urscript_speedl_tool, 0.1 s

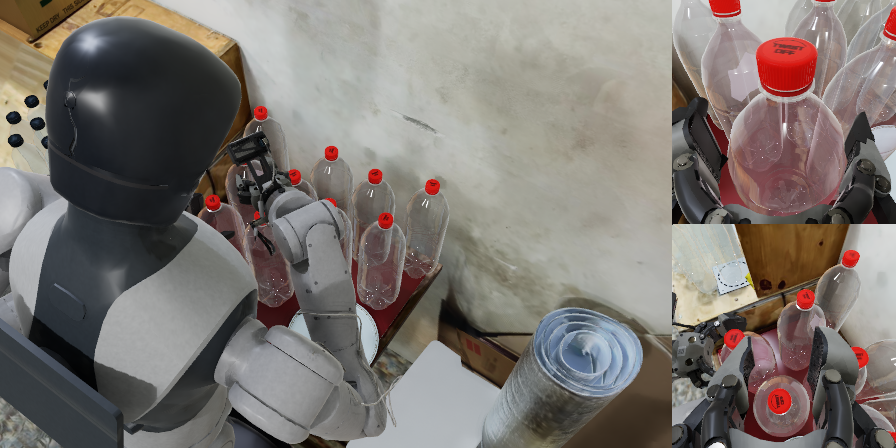R -162 937 759, -49 37 79, 85 0 52, 47. L -249 1090 771, 78 7 63, 63 0 -78, 101. Camera 1356, 0 82 57, 100 0 0

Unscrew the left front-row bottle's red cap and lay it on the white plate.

speedl(in_tool([-0.082, -0.109, 0.049, 0.25, -0.52, -0.11]), a=5) # right
rq_move(158) # right
speedl(in_tool([-0.007, 0.002, -0.005, 0.00, 0.00, 0.00]), a=5) # left
rq_move(99) # left
